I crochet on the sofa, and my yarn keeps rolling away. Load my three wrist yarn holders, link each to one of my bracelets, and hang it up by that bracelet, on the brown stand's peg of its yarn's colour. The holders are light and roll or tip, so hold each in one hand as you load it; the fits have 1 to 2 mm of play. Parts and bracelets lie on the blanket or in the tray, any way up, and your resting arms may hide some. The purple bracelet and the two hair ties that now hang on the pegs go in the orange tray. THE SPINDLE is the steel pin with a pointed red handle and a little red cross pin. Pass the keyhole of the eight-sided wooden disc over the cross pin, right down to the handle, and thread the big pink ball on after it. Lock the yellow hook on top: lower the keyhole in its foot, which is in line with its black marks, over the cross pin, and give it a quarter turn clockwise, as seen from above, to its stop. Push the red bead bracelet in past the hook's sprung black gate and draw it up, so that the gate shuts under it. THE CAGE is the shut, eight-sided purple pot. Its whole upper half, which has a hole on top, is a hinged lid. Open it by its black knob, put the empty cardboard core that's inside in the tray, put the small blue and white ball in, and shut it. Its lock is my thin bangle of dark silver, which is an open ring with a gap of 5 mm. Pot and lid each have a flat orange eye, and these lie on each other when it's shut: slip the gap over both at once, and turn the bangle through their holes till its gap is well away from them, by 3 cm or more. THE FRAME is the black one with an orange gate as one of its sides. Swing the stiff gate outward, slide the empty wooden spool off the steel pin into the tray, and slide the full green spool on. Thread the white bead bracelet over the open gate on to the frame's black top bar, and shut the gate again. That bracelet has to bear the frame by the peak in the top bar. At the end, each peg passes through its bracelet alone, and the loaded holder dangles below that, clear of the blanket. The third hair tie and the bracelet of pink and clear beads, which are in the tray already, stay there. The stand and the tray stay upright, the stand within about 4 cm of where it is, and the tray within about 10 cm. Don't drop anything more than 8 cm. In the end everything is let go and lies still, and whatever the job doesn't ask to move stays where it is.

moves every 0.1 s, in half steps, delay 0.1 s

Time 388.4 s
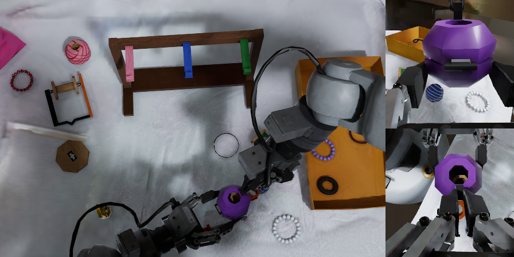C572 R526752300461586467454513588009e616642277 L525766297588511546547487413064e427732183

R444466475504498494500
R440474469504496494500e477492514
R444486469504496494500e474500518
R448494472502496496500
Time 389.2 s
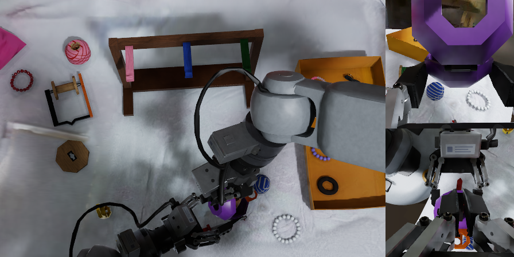C572 R510747293469590470453513587009e607638283 L525767297588512546547487413064e427731182

R481508488 L500496500
R483506491 L500494500
R485508491502500498500 L500494500
R485508491 L500494502
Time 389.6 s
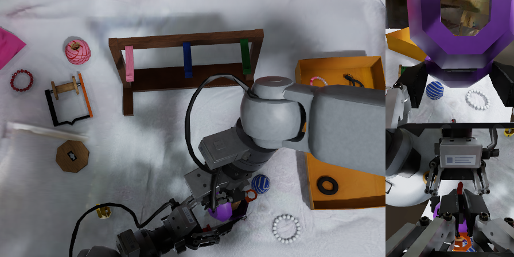C572 R507748291470591471453513587009e605638284 L525767297588512546547487413064e427731182

R487508491 L502494502
R490506495 L502494502
R494504497e488490505 L502494502
Re490488503 L500494502
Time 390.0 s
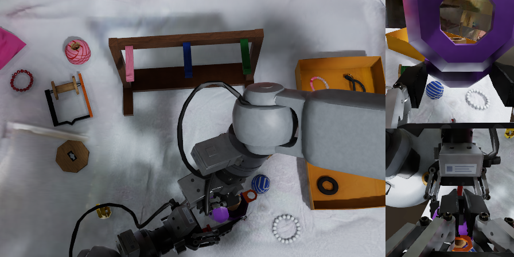C572 R505749290471591471453513587009e603639285 L525767297588512546547487413064e427731182

R500500500500500498514 L500494502
R500500500500500498514 L500494502
R500500502500500498511 L500496502
hold
